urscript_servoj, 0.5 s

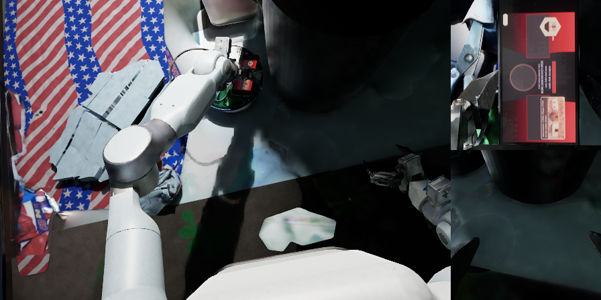R joints -122 50 43 114 32 -3 -6, 287 -339 211, 77 19 -61, 25 -97 1, 101. L joints 0 -83 67 -36 -98 37 -5, 661 -16 127, 30 -30 -91, -38 -91 17, 73. Camera 160 5 1157, 24 9 -97, -18 -97 -14
servoj([-2.1270, 0.8727, 0.7459, 1.9809, 0.5522, -0.0455, -0.1083]) # right
rq_move(0) # right
servoj([-0.0009, -1.4483, 1.1710, -0.6242, -1.7101, 0.6422, -0.0954]) # left
rq_move(73) # left

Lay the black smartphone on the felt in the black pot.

servoj([0.0091, -1.4885, 1.2585, -0.5329, -1.7440, 0.6017, -0.0294]) # left
rq_move(33) # left
